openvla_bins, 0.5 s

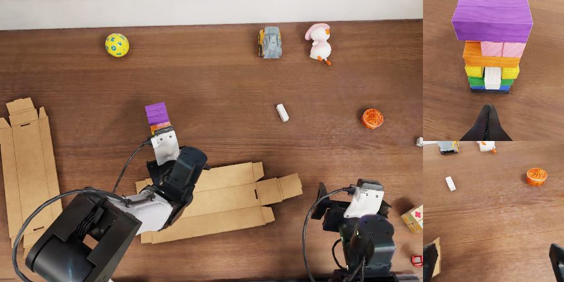R 290 109 795, 8 -65 76, 99 12 0, 100. L -113 15 904, -25 -55 79, 95 -29 10, 0. Camera 896, 0 -37 -93

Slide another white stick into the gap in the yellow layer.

128 128 128 128 128 128 255 128 126 128 129 128 127 0
